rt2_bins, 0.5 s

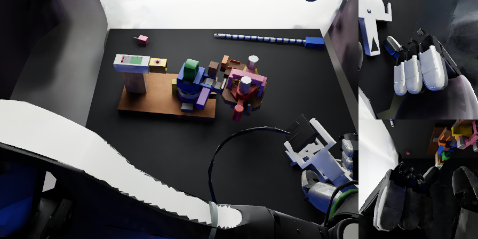R 537 -143 201, -55 62 -56, -83 -50 27, 21, tips 40 95 67, 43 49 71, 23 74 4, 38 72 -10, 49 71 -26. L 330 -182 15, 25 10 -96, 39 -92 0, 30, tips 34 -100 74, 34 -43 76, 17 -76 7, 31 -76 -4, 42 -80 -24. Camera 138 46 463, 56 0 -83, -4 -100 -3

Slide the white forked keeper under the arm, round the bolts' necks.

0 128 128 128 128 128 128 185 128 128 128 128 128 128 128 128 128 128 128 128 128 128 128 128 128 126 127 128 128 255 129 135 126 128 121 126 128 128 128 128 128 128 128 128 128
